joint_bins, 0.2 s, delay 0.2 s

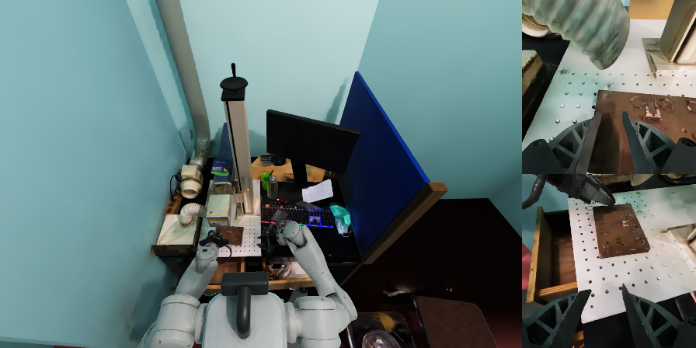R joints -78 -60 69 -110 -12 42 71, 390 -22 85, 19 68 -71, 97 -26 1, 40. L joints 101 -60 -74 -119 -48 39 39, 454 207 50, 79 2 -61, 3 -100 0, 29. Camera -84 -59 1163, 66 2 -76, 0 -100 -2

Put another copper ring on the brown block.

128 128 128 128 128 128 128 126 138 127 116 121 119 137 137 89
